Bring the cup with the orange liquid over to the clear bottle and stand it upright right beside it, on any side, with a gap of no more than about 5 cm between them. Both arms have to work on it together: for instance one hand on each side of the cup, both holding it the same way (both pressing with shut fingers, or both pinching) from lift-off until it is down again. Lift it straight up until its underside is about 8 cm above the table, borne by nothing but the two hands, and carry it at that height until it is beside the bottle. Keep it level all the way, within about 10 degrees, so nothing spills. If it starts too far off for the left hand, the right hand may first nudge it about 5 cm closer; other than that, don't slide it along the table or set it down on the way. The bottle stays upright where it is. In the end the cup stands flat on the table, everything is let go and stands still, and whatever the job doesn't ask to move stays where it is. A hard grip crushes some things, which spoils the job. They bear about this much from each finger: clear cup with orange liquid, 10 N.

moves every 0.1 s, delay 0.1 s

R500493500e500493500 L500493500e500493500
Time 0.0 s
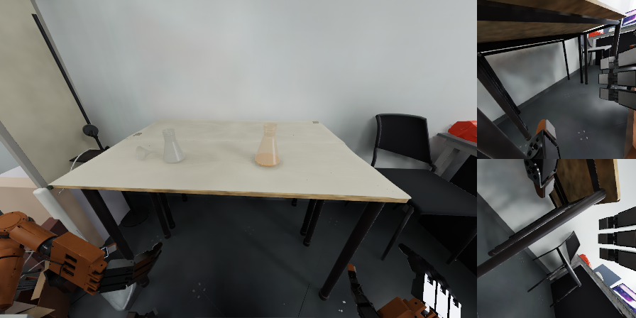C530 R609648320498536593400498499114e607645229 L395644340501535594595469511121e362629267 E500530

R498483501e499486502 L499486500e499486499
R498479501e499482502 L499482500e499482499
R499480500e499482501 L500482500e500482500
R499481500e499482501 L500482501e500482500
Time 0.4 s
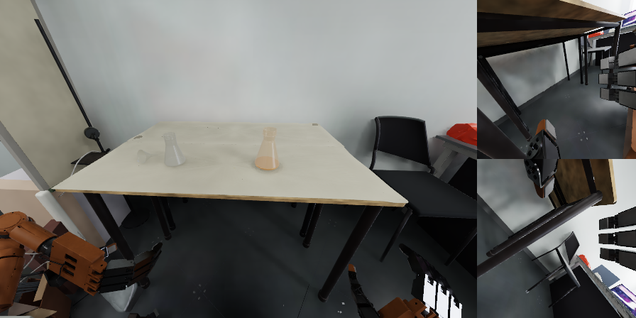C529 R605646320499536593400498499114e602644229 L392642341502535594595469510121e357628269 E500530

R499481501e499482501 L500482501e500482500
R499480501e499482501 L500482500e500482499
R499480501e499482501 L499482500e500482499
R499480501e499482501 L499482500e499482499
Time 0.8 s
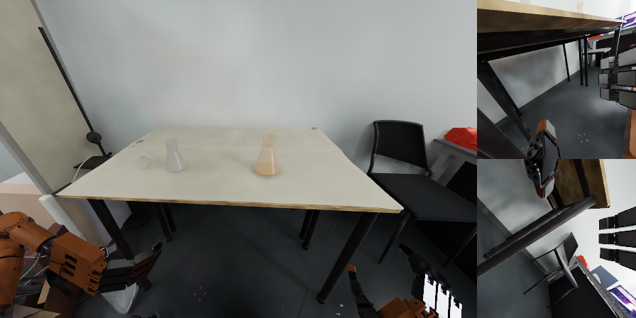C530 R609648316498536593400498498114e607646225 L395644334500535594594469511121e362630262 E500530

R499480500e499482501 L500482500e499482499
R498480500e499482501 L500482500e500482500
R498480501e499482501 L500482500e500482500
R499480501e499482501 L500482501e500482500
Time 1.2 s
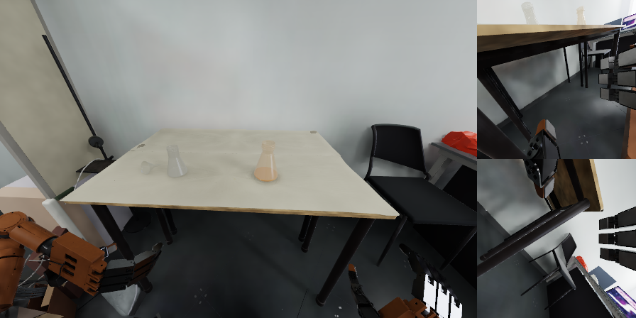C530 R611645320497536593400498498114e610643229 L397641336500535594594469512121e365627264 E500530

R499481500e499482501 L499482501e499482500
R499481500e499482501 L499482500e499482499
R499480501e500482501 L500482500e500482499
R499480501e499482502 L500482500e500482500
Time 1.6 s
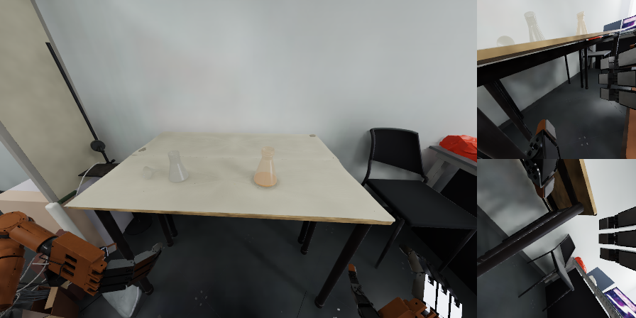C529 R606647321497536593400499498114e605645230 L392643338500535594594469512121e360629265 E500530

R499480500e499482501 L500483500e500482499
R499480500e499482501 L499483500e499482500
R499480501e499482501 L499482501e499482500
R498481501e499482502 L500482501e500482500
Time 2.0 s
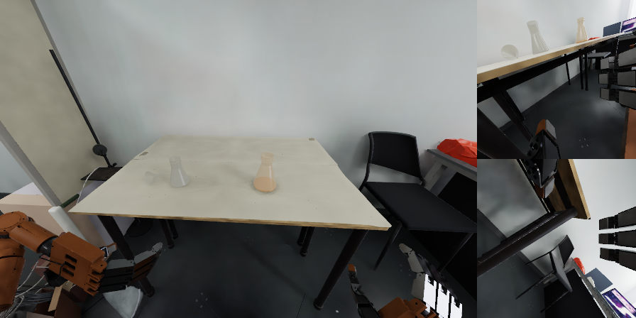C530 R611649319496536593400499497114e611648227 L397646333499535594594469513121e365631260 E500530

R498481501e499482502 L500482500e500482500
R499480501e499482501 L500482500e500482499
R499480500e500482500 L499482500e499482499
R499480500e500482501 L499482500e499482500
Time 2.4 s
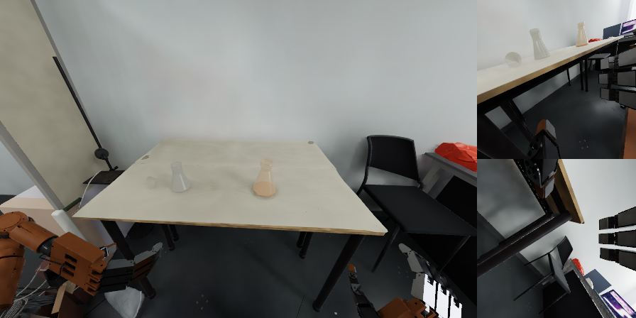C530 R608645319498536593400499498114e606643227 L394641336500535594594469511121e361627264 E500530

R499481501e499483501 L500483500e500483500
R499488501e499490501 L500490501e500490500
R499495500e499496501 L500496501e499496500
R499498500e499499501 Le499499499
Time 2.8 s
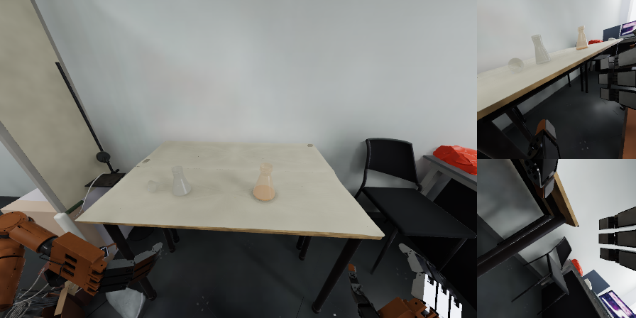C530 R608648319499536593400498499114e605646227 L395644339502535594595469510121e361630267 E500530

R499498501e499500501 Le500499499
R499498501e499500502 Le500500499
R499498500
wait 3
R505492502501503502484 L504497498502501499477
R510484503502507503484 L509495497504502499477
R520469506505513508488 L518489495508504497489e492500485
R528458509508518513483 L526486492511506495483e490501479
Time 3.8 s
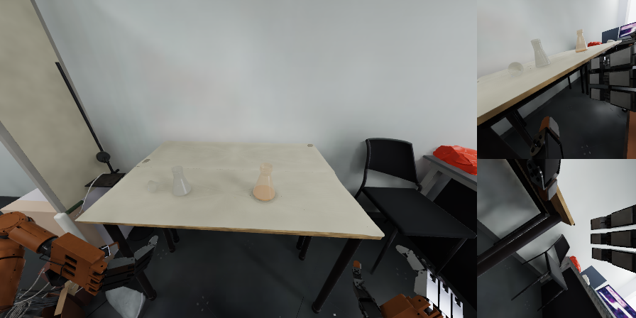C530 R611643319505534594400494507089e604647229 L398642339504530595594467506088e361631266 E500530

R530451513510519521489 L533479491515507494490
R530448516511519526482 L539475492518508494482
R522451524512513532488e459494540 L543468495521509492489e506506490
R513454530513507536483e453488548 L545465497522509492483e506504493
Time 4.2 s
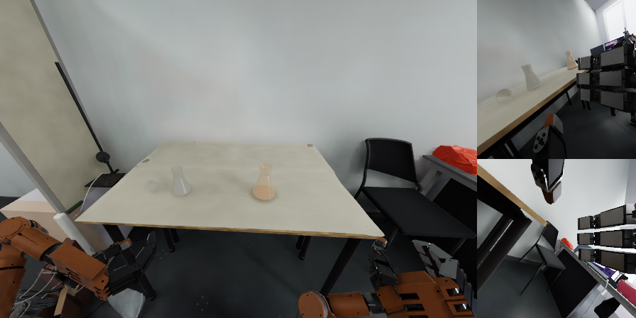C530 R624623326522525594413461530057e596646241 L412633336517505598591460487057e362634260 E500530

R499459540513498536488 L544461502523508492487
R488461549514490535482 L545459506525508492483
R474462555514481530488 L542457511526508492487
R466461558515476525483e490480542 L540457514525507493482
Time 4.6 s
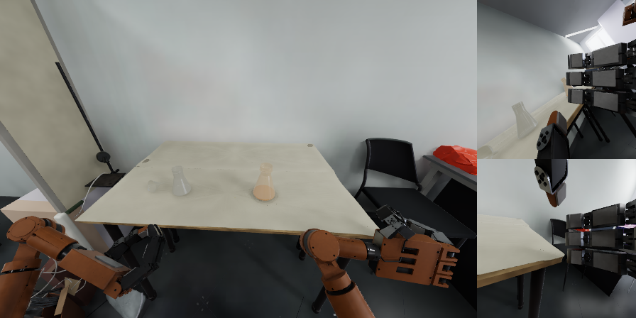C530 R622607343505515599443419515025e581640261 L431617336528469591582458461025e368636261 E500530

R458461557513472519487e502485535 L538456518525506494487
R453460555513469514482 L536456520526505494483
R448464549513467508500 L534457522527504494500
R446466544513466504500 L533458524527504495500
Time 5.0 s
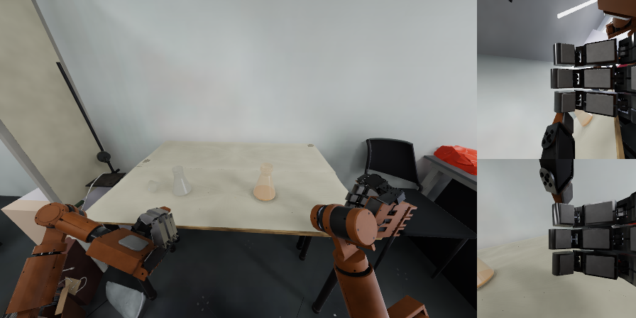C530 R604591367462492592468408479000e580635273 L447598343530434569574471439000e377635272 E500530

R445472537511466500500e530505504 L531460526527503496500
R445476531510466497500e537506503 L530461528528502497500
R448483525509467494500 L530464529528501498500
R450487521509468494500 L529465529529500498500
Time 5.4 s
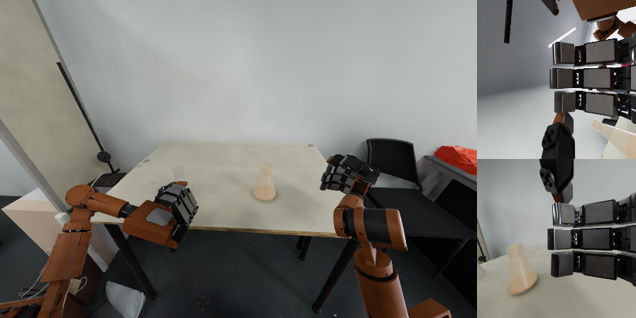C530 R582580382423481561484413453000e591636274 L460582354528410534569495428000e386629285 E500530

R454493516507469494500 L530469529530500500500
R458496512506469493500 L530472530530499501500
R465499508504470495500 L531477531530497501500
R469500505502471497500 L532480531530496502500
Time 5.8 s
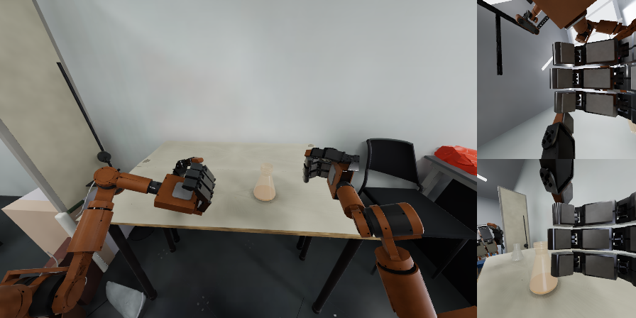C530 R563578389403485518502419441000e610636275 L473569366527404491569526433000e394620296 E500530

R476498503500472499500 L534486531529496504500
R481496502498473500500 L534488531529495505500
R488493501496476503500 L534493530528494506500
R493491500494478505500 L534496529527493506500
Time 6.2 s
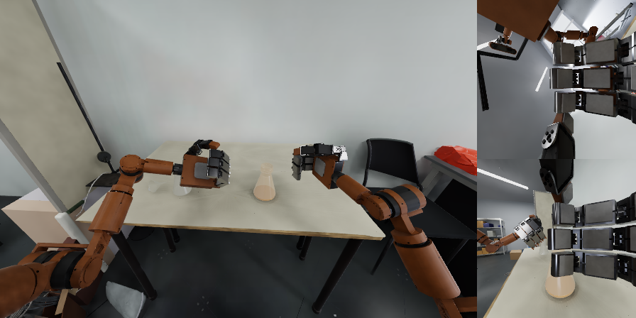C530 R553578390403486479523418448000e628628280 L487564378534419453570556456000e403611305 E500530

R498488501492481506500 L532500528524493507500
R501485501491483507500 L531502527522493507500
R502484501491486508500 L528504524519493507500
R504484502491488508500 L525504522516494507500
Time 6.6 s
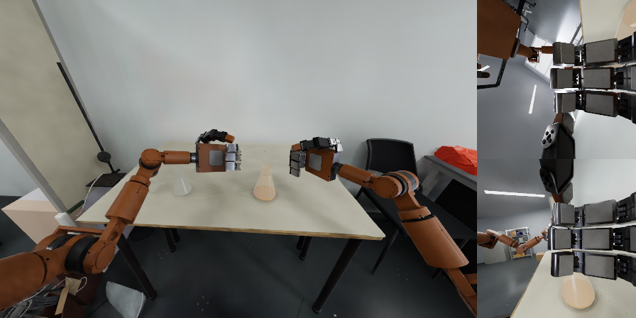C530 R552574391414475456542416466000e638617287 L500565389547444432567573486000e411603309 E500530

R504486502492491506500 L520504518513495506500
R504488502492493505500e488495511 L517503515511495504500
R502491501495495504500e486500508 L512502510507496503500
R501494501496497503500 L507501507504498502500
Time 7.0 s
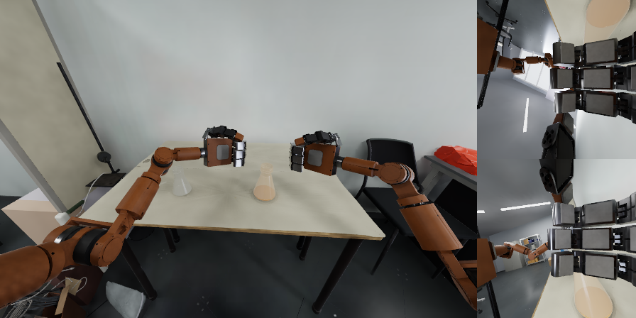C530 R554568392422463450552417480000e637613292 L508567396556461427561579505000e416599310 E500530

R500498501 L503501503
hold
hold
hold
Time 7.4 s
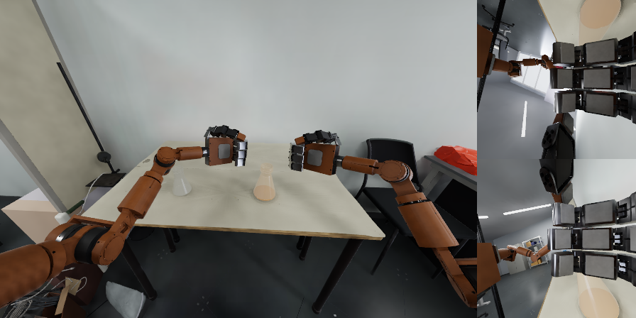C530 R554569392424460449554417484000e635613293 L509568397557464426560580507000e417598310 E500530

hold
R498500500 L502499500
R496500500 L505500499
R492502500501501503500 L508502498500499497500
R490504500501501505500e484514495 L509504498499498495500
R491508500501501508500e480520490 L507509497498496492500
R492511500501502511500 L505512496499494489500
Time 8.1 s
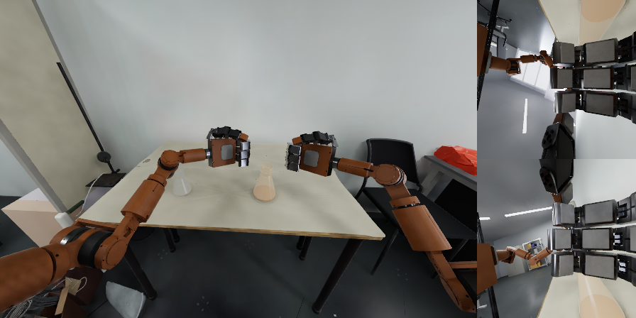C530 R550569392425457449558421482000e631617291 L512568397557460428564577508000e420601308 E500530

R494515499501502513500 L504515495499493488500
R495515499501502513500 L503515494498493487500e506529476
R494513499501502511500 L504513495498495489500e504522480
R493511499501501509500 L505512495499496491500
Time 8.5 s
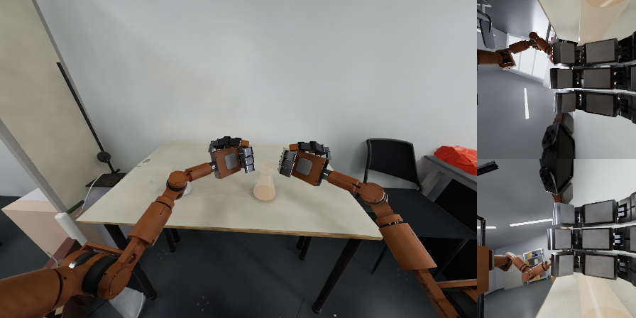C530 R548575392432446450570432479000e624626285 L514574395556450434575565514000e423612299 E500530

R491506500500500506500 L507505498499497494500
R490502501499500503500 L510502498499499497500
R491500501 L509501499e495498503
R492500501 L507500500e492497505
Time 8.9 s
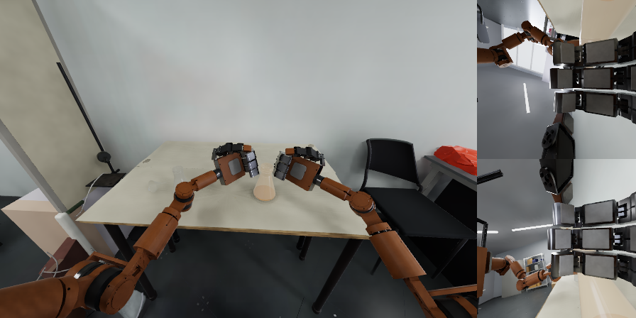C530 R544578392436441451574437479000e619629283 L517576393554445436579560515000e426616295 E500530

R494500500 L504500500
R496500500 L503499500
L502499500
hold
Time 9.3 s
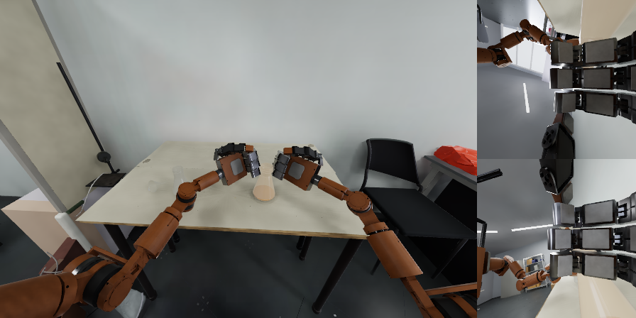C530 R543578392436441451574437478000e618629283 L519576394554445437579560516000e425615296 E500530

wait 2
R500495500 L500496500
R500491500 L500491500
R500483500 L501483499
R500476500 L501476499
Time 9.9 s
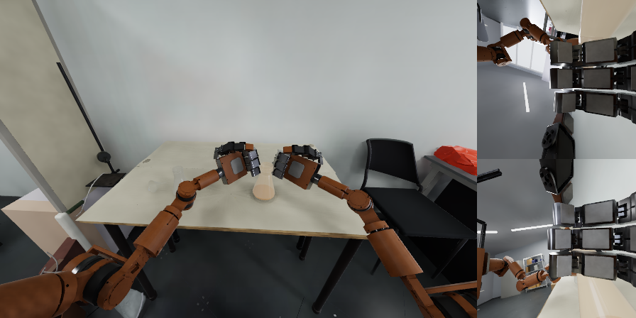C530 R542575393436441451574437478000e618628284 L519574394554444437579559515000e424614297 E500530

R500471499 L500471500e489490512
R499468499 L500469500e488487514
R499470500 L501470499
R500472500 L501473499
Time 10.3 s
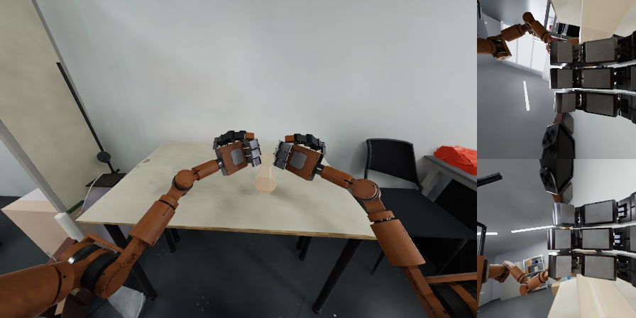C530 R542563393436441451575437478000e619625289 L519562394554444437579559515000e422611301 E500530

R500480500 L500481500
R500487500 L500487500
R500494500 L500494500e493496505
R500498500e495501500 Le493497503
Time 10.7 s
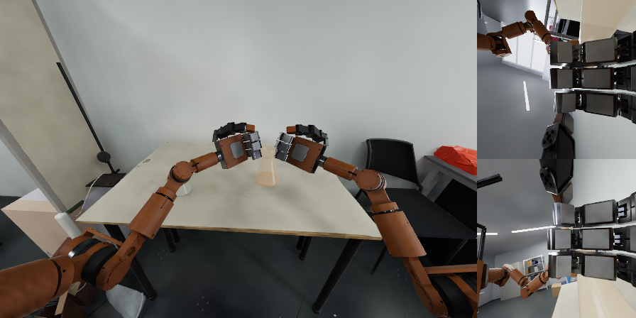C530 R543556393436441451575437478000e619621292 L519555394554445437579560515000e422608303 E500530

Re495502499
hold
hold
hold
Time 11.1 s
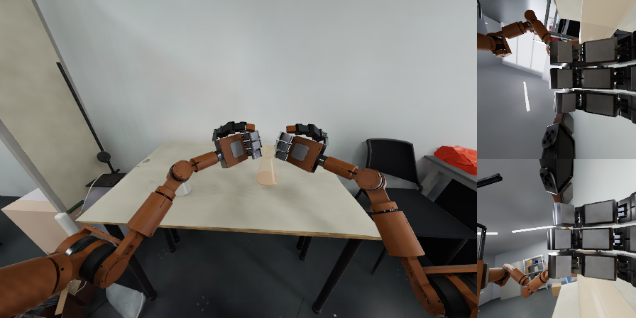C530 R542555393436441451574437478000e617622292 L519555394554445437579560516000e420607304 E500530

R497499499 L497499499
R494499499 L494499498
R487500497 L487500497500499500500
R481500496501499500500 L482500495
R474500494501498500500 L475501493500498500500
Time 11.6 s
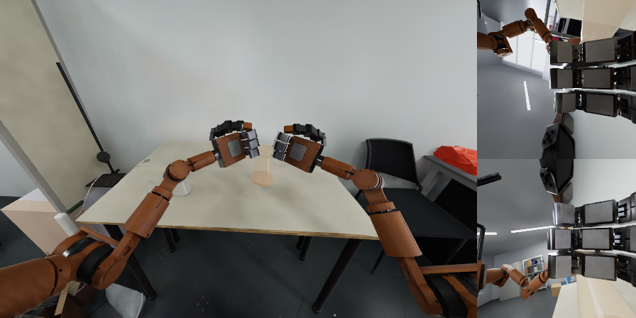C530 R539555392436441451575437478000e615622293 L515553393554445437579559516000e418609303 E500530

R469500493500497500500 L469501492500497500500
R462500491500497500500 L463502490500497501500e470516492
R458499490500497500500e470501502 L459501489500497501500e466515492
R453500489500496499500e466500502 L455501488500497501500
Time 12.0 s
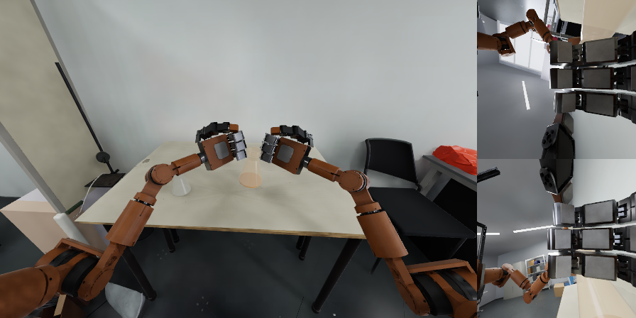C530 R525555389438441448576437481000e608622294 L501553389557445439578559519000e408615300 E500530

R451500489500496500500 L452502487500497500500
R448499489500496500500 L449502486500496500500
R446499488500496500500 L448502486500496500500
R446499487500496500500 L448502486500496501500
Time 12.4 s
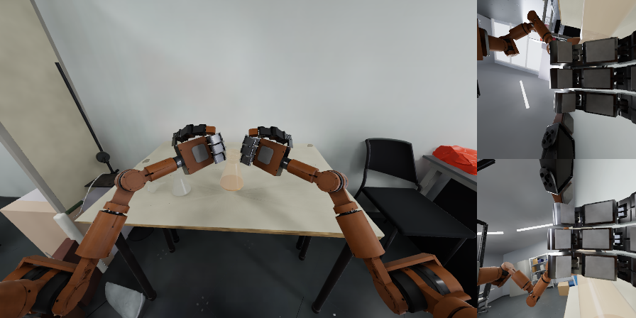C530 R504555385441441445576437485000e594622295 L481553384560445442577559524000e393621294 E500530

R446499488500496500500 L448501486500496500500
R447499488500496500500 L449501486500497500500
R448499488500496500500 L450501486500497500500
R452499489501497500500 L454501487500497500500
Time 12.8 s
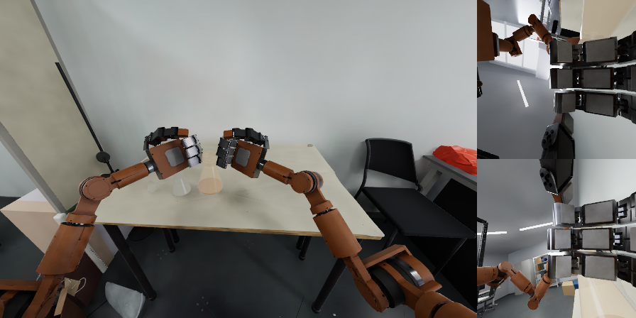C530 R482556380444441442577437490000e582618295 L459553378563445445576559528000e377625287 E500530

R455498489501497500500 L457501488499497500500
R461499491 L462501489499497500500
R465499491500497500500 L467501490
R472501493 L473503493500498500500
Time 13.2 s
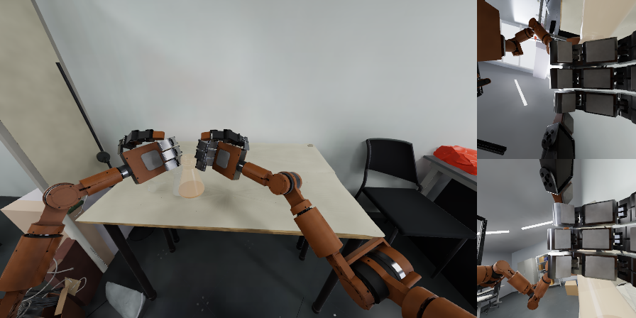C530 R465556377446441440577437492000e571614295 L441554374565445448574559531000e364625279 E500530

R477503494 L478505494
R485509496500499500500 L485511496e487500485
R490514498e502500502 L491515497e491502486
R495518499e506503501 L496519498
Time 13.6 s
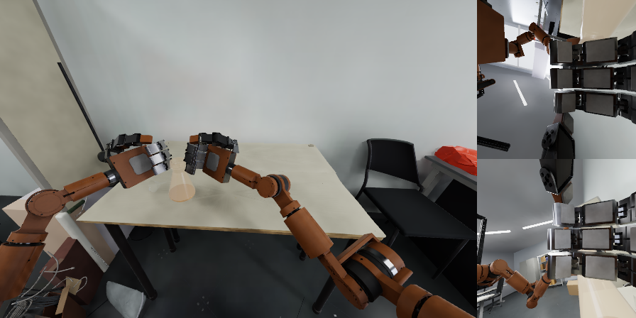C530 R457559375447441439577437494000e567612295 L434557371566445449574559532000e358625273 E500530

R499520499 L499521500
R500521500 L500522500
R500523500 L500523500
R500522500 L500522500
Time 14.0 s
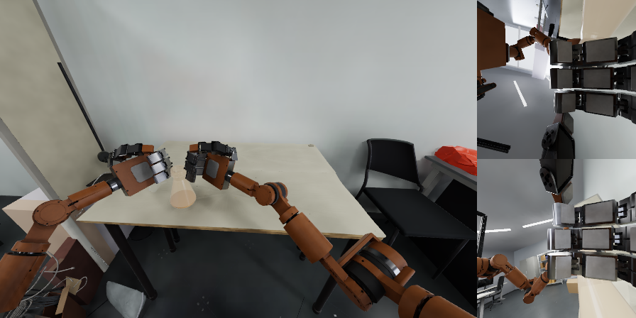C530 R456567375447442438577437493000e570614295 L433566371566445449574560532000e358628268 E500530

R500520500 L500520500
R500517500 L500517500
R500514500 L500515500
R500509500 L500510500
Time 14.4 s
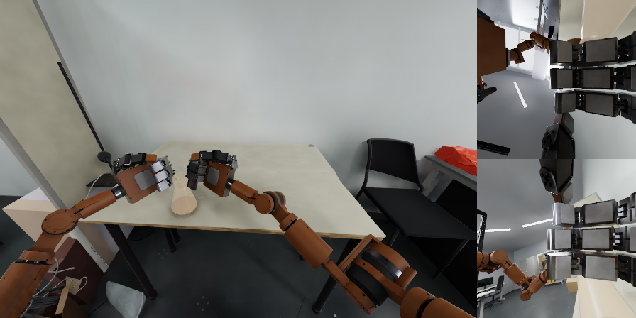C530 R456576375447442439577437494000e572616294 L433574371566446449574560532000e360630264 E500530

R500505500 L500506500
R500503500 L500502500
hold
hold
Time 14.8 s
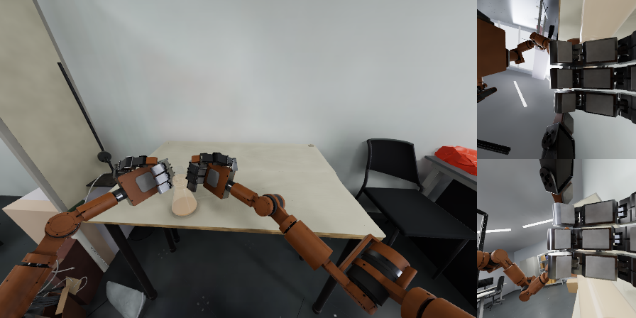C530 R456577375448441438578438494000e573617294 L433576371566445449574559532000e360631263 E500530

hold
R502499500 L497500500
R505500501 L494500500
R509500501 L491500499
R511500502 L489500498
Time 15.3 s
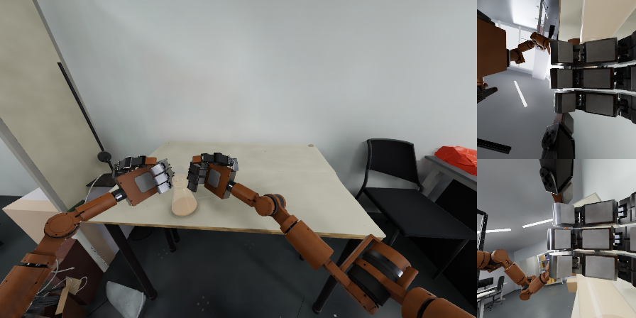C530 R457577375447441439578437494000e574617294 L432576371566445449574559532000e360631262 E500530

R509498501 L491497499
R507495501 L493495500500499501500
R503491501500499499500 L497491500
R500487500 L500488500500500502500
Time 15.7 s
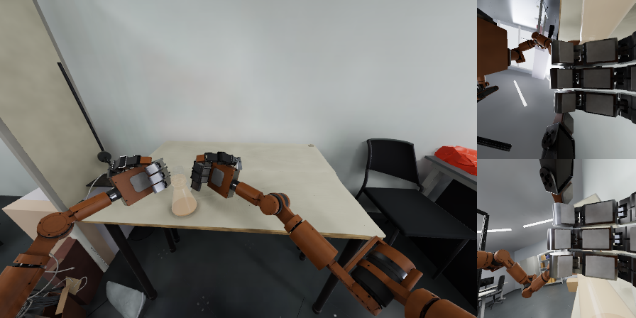C530 R460576375447442438577437494000e576618294 L428575371566444450574559532000e357630262 E500530

R502483498500499498500 L499484498500501503500
R505481497501499497500 L496481495
R512479495 L490478491500501503500
R517478493500500498500 L486478488500501503500
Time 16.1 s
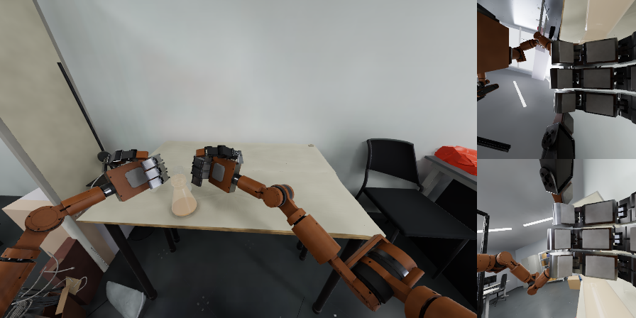C530 R462569374447443437575435495000e577617295 L427569369567446449572562531000e353626263 E500530

R522478491500500497538 L482477485500501503538
R524479490501499497538 L480478483500501503538
R526479490501499497540 L479479483500501503540
R526480490500500497536 L479480483499501502536
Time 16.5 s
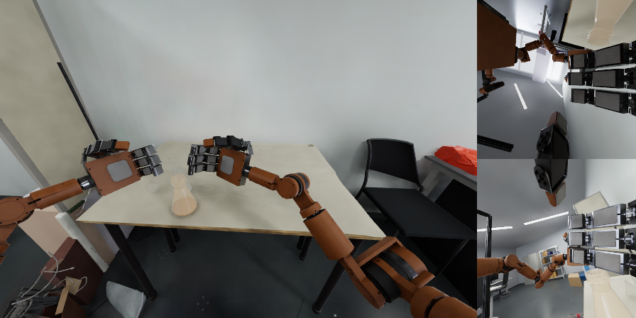C530 R471560370445446436573432495049e582617297 L419558363569449448570564530049e344619262 E500530

R523483491500500498540 L481484484499501502540
R520486492500499499540 L483487486500501502540
R515490494500500499524e501502497 L488490490500500501524
R511493496500500499507e496503496 L492493493500500501507
